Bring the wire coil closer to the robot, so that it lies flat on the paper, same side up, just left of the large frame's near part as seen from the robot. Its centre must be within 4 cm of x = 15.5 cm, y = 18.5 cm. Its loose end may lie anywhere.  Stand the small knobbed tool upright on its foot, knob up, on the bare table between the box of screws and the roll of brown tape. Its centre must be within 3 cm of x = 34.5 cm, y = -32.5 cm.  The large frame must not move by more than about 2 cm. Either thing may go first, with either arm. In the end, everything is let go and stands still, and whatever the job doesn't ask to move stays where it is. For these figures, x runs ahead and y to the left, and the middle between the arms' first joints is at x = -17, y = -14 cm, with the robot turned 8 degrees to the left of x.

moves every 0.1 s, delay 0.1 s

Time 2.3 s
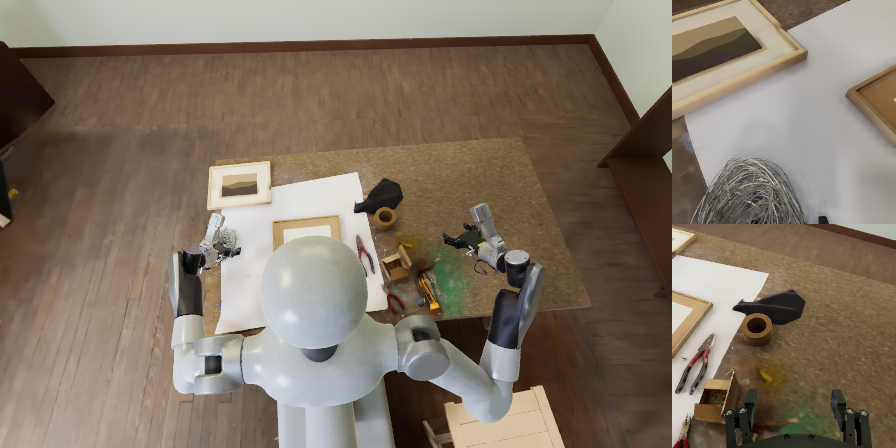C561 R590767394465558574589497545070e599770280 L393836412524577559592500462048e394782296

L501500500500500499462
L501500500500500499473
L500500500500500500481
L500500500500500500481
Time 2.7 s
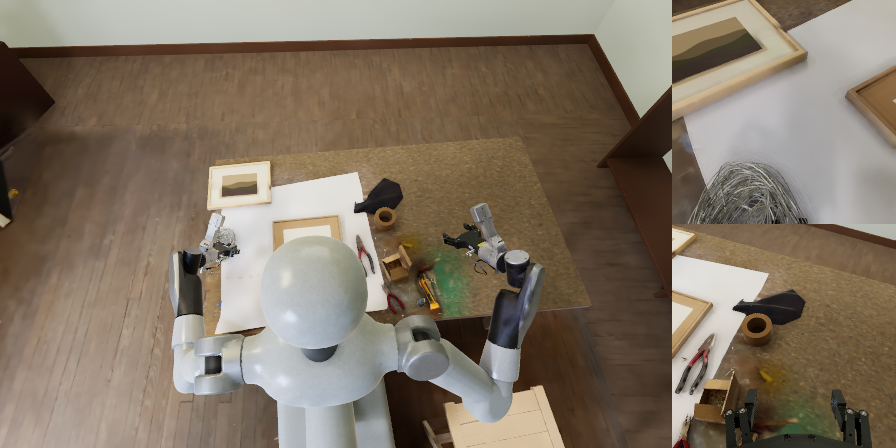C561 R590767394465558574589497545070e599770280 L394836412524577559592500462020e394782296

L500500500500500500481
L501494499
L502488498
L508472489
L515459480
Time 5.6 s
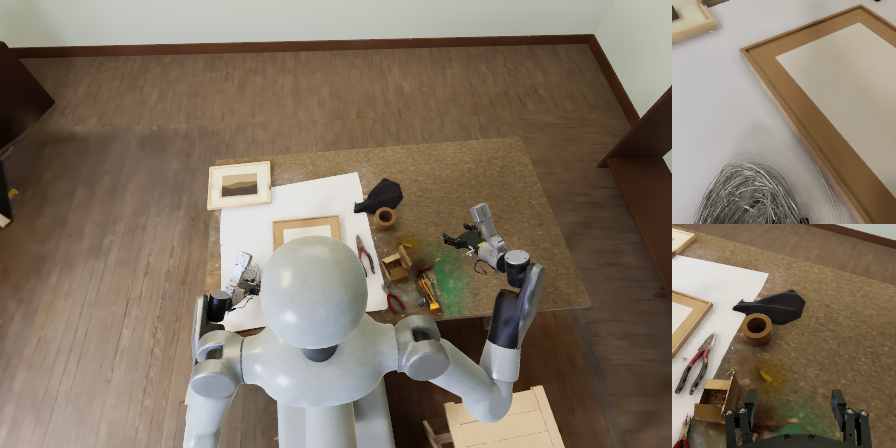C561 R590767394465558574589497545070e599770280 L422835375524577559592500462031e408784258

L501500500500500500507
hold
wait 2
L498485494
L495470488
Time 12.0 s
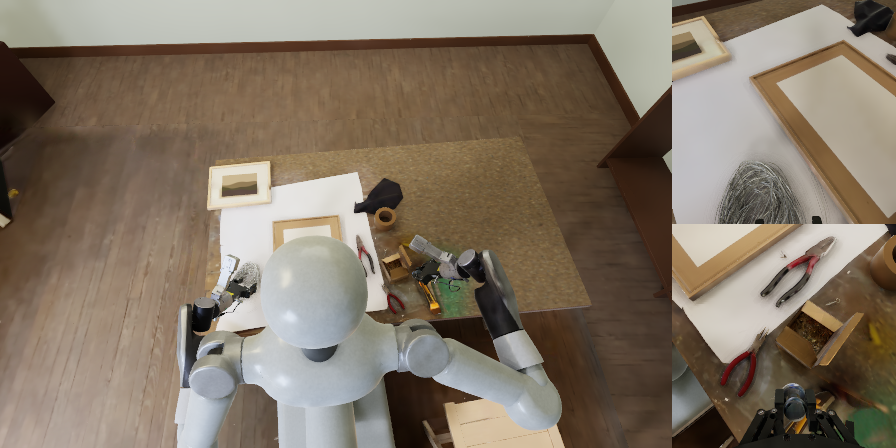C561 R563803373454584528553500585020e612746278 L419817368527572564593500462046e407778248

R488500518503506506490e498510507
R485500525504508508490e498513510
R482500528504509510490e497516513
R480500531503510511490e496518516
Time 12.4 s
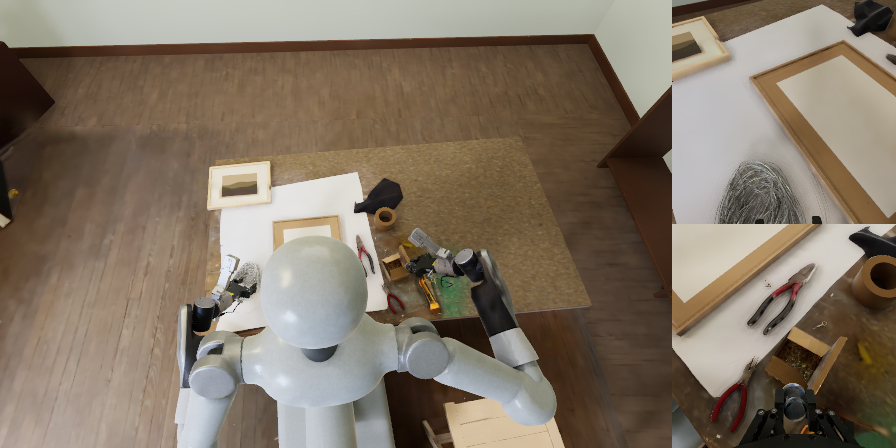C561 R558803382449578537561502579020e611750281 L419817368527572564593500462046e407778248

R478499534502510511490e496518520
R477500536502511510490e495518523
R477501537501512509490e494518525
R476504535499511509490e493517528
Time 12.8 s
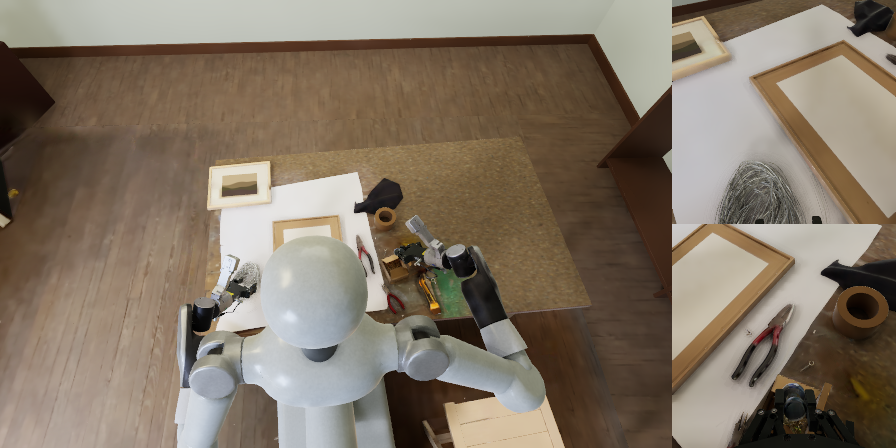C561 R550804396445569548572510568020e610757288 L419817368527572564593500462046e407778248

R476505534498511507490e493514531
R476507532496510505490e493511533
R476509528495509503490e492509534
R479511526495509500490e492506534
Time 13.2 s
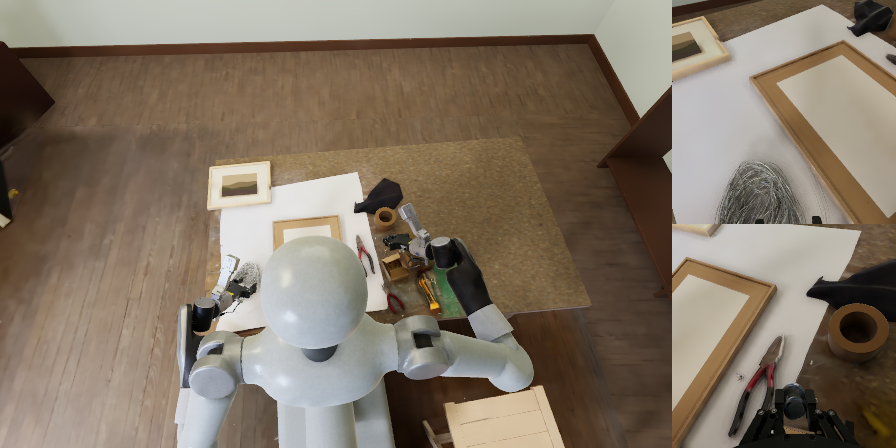C561 R541808409448567553582520554020e607762301 L419817368527572564593500462046e407778248

R481512521494507498490e492502535
R485513518493506496490e492499534
R490512516494506494490e493496533
R494511513494505492490e493493532
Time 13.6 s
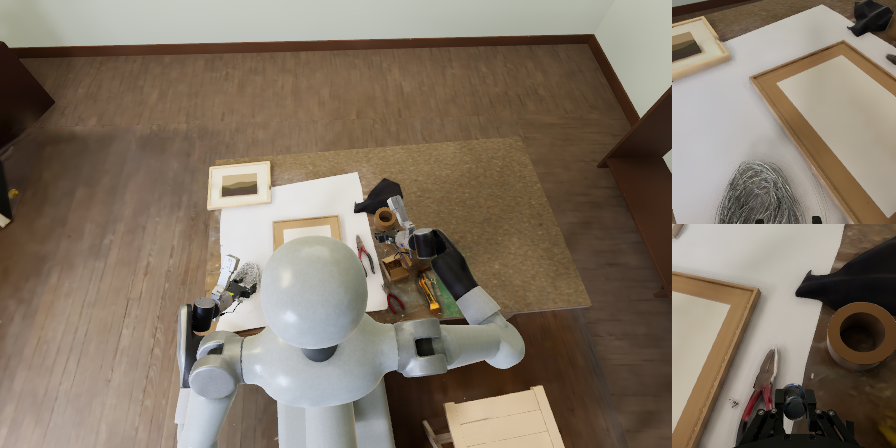C561 R535814416457574552588522542020e604762314 L419817368527572564593500462046e407778248

R498510511494504490490e493491530
R502508510495503490490e494490527
R505505508496503490490e495489523
R509504507497503490490e496489520
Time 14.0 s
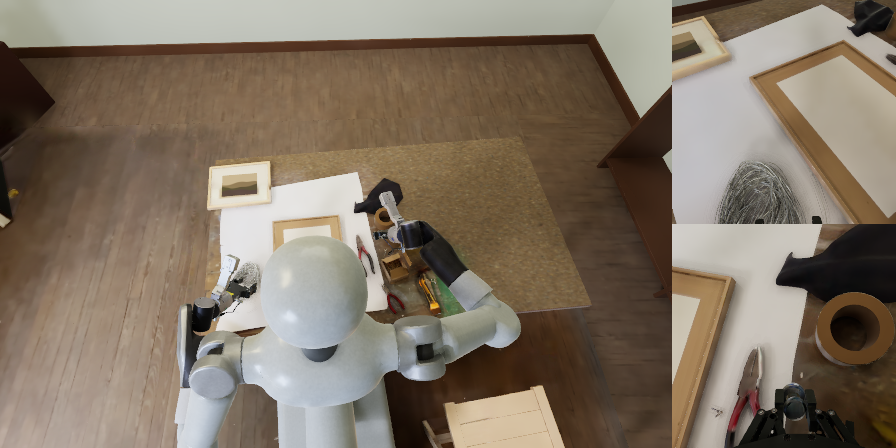C561 R536820419472584546593513534020e602759326 L419817368527572564593500462046e407778248

R509502506498502491490e496490517
R509501505498501492490e497491513
R506500504499501494490e497493510
R503499503500501496490e498496506
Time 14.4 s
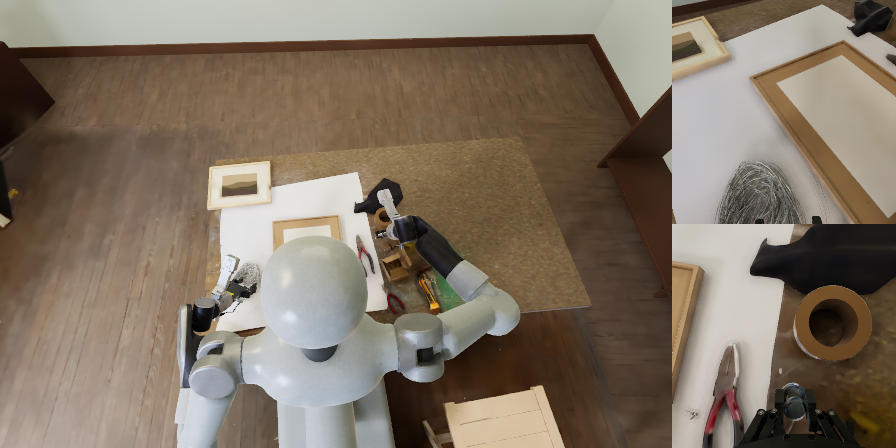C561 R540821421484589544595502530020e601755332 L419817368527572564593500462046e407778248

Re499499503
hold
hold
hold
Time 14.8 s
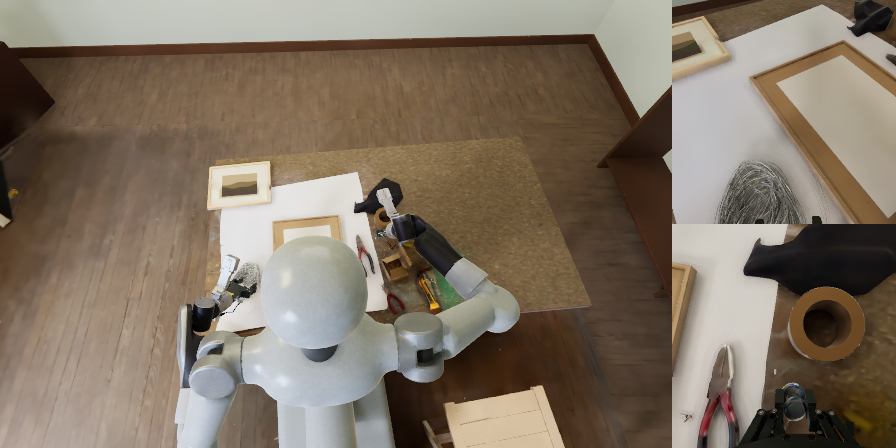C561 R540821422487589544595500530020e600755333 L419817368527572564593500462046e407778248

hold
R500507500498500500490
R500513500496500499490
R500515499496499499490
R499514500496499499490
R500514500496500498490e495496510
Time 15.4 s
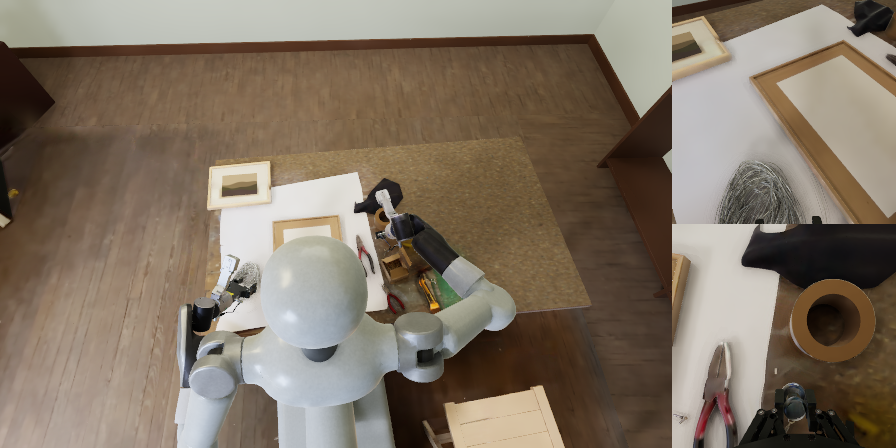C561 R540826421487591539595500530020e598756335 L419817368527572564593500462046e407778248

R499514500496500499490e495495511
R501512501496500498490
R501511501496500498490
R498508500
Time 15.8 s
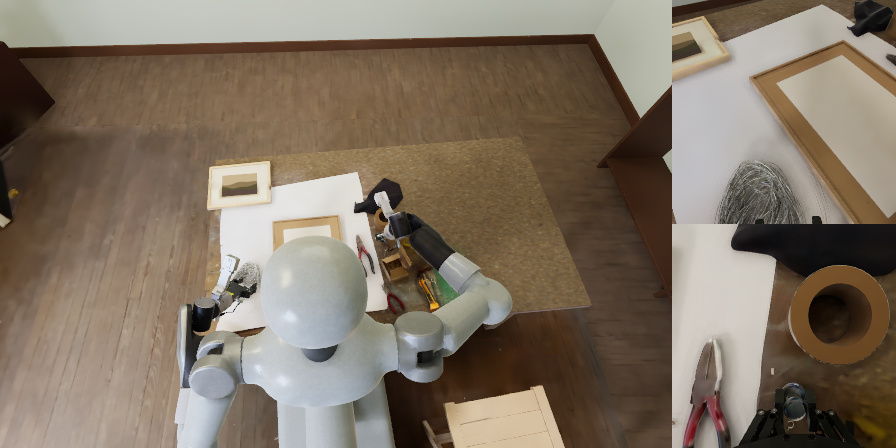C561 R541832421490594533595500530020e596755338 L419817368527572564593500462046e407778248

R499506500
R500503500500500500520e502494502
R500502499500500500520e502494502
R502499501501500500516
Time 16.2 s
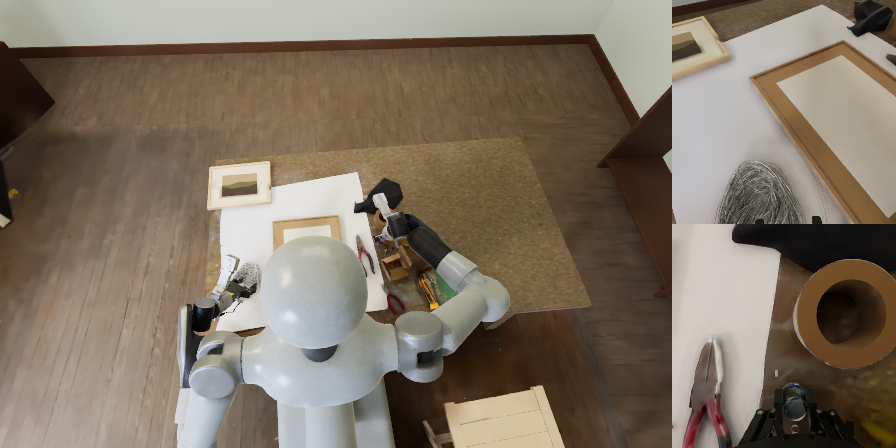C561 R540834421490594532595500530028e595755339 L419817368527572564593500462046e407778248

hold
hold
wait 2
R500487500
R500473500
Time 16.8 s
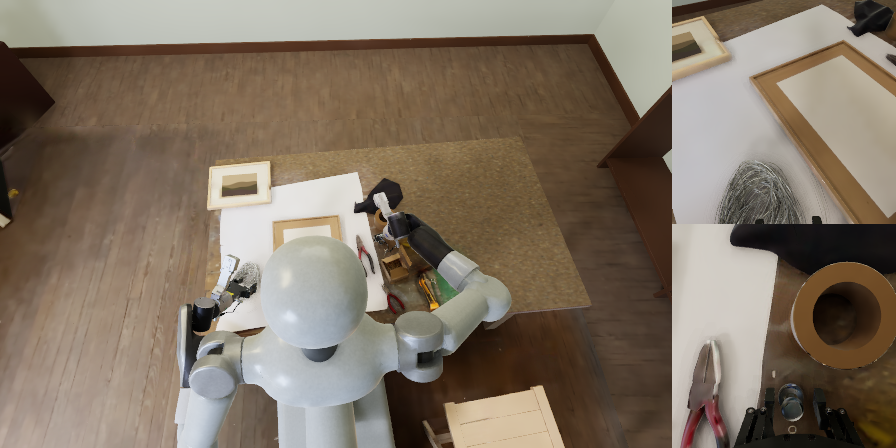C561 R540833421489594532595500530037e596754339 L419817368527572564592500462046e407778248

R500455504507500502500
R500446504512500504500
R502466502508500502500e516482491
R502489501e506490498
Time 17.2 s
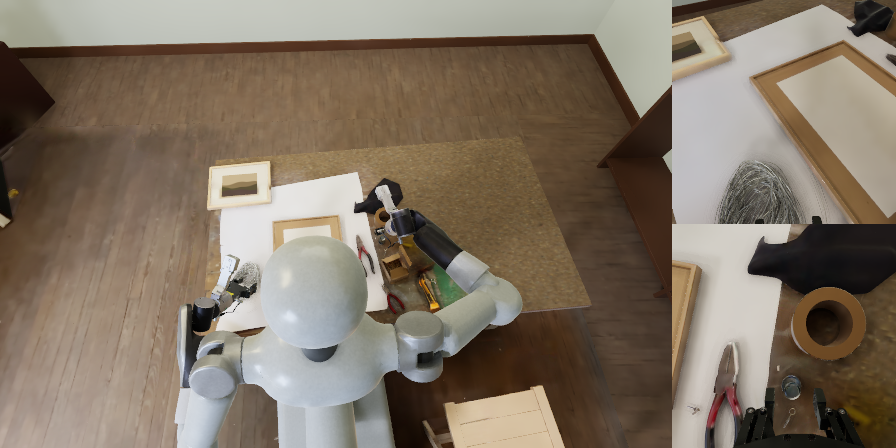C561 R540817421487590541595500530037e601749336 L419817368527572564592500462046e407778248

hold
R500498501
hold
hold
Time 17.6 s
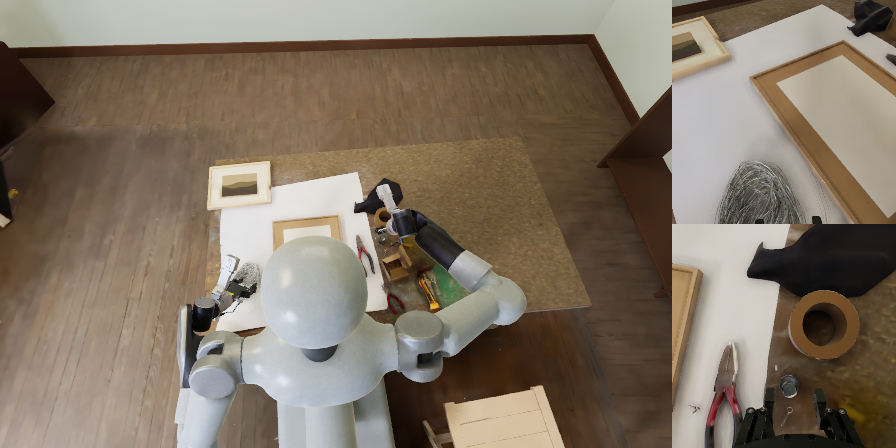C561 R540816421487590542595500530037e602747336 L419817368527572564592500462046e407778248

hold
hold
hold
hold
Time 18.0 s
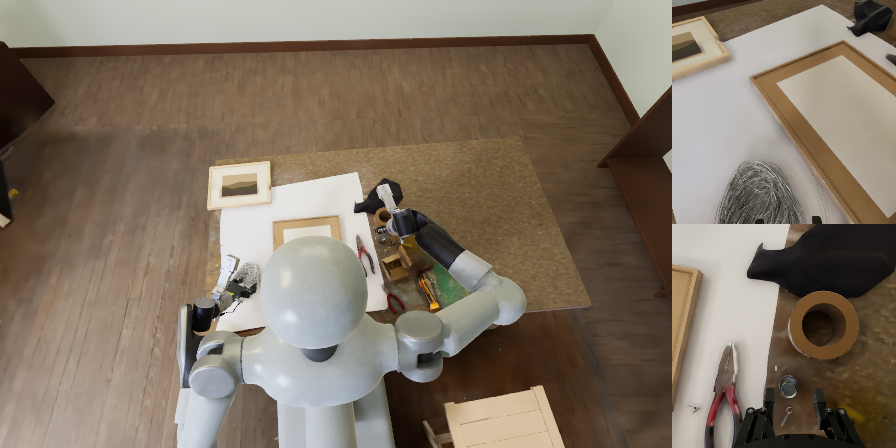C561 R540816422487590542595500530037e602747336 L419817368527572564592500462046e407778248

hold
hold
hold
hold
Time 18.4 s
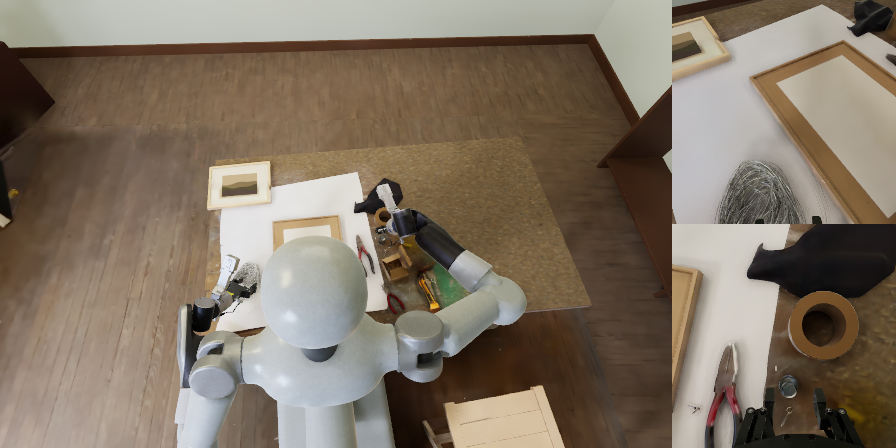C561 R540816422487590542595500530037e602747336 L419817368527572564592500462046e407778248

hold
hold
hold
hold
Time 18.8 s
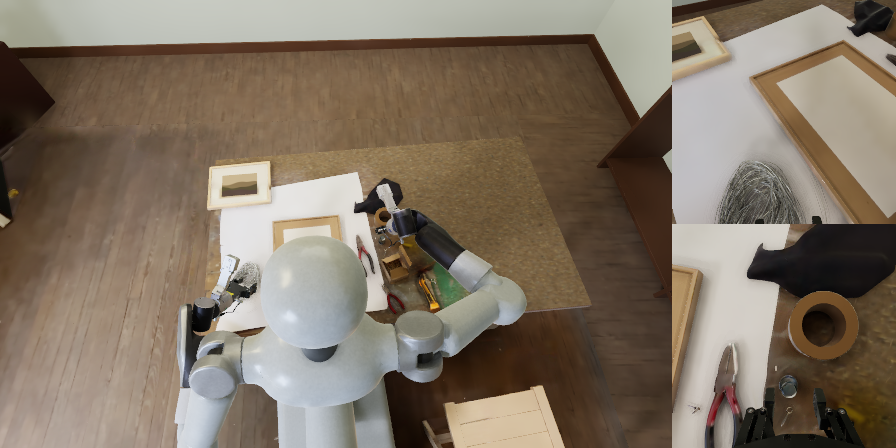C561 R540816422487590542595500530037e602747336 L419817368527572564592500462046e407778248

done
